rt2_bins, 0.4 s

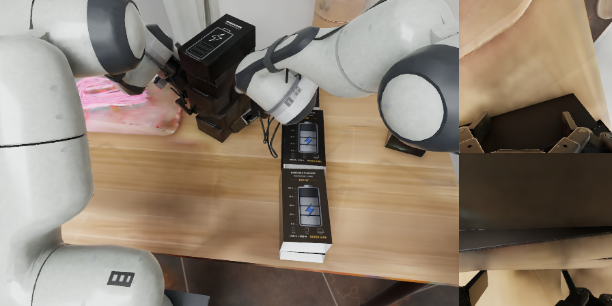R 577 172 24, 13 55 -82, 87 -47 -17, 88. L 645 275 28, 3 -58 -81, 83 -44 35, 88. Camera -47 51 780, 55 15 -82, 16 -98 -8

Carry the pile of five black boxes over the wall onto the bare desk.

0 128 128 128 128 128 128 0 129 129 128 128 127 128 0
